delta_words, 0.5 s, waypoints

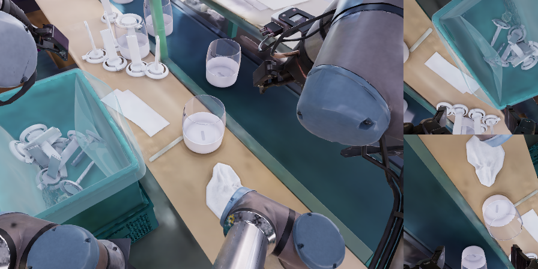R 184 337 386, -3 88 48, -100 -1 -4, 87. L -341 330 467, -1 87 49, -100 1 -4, 79. Camera 749, 3 79 61, 100 -4 0

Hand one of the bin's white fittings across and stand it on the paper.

L left 101 down 140 away 49 tipnear 6 cw 16 tipleft 9 close 2
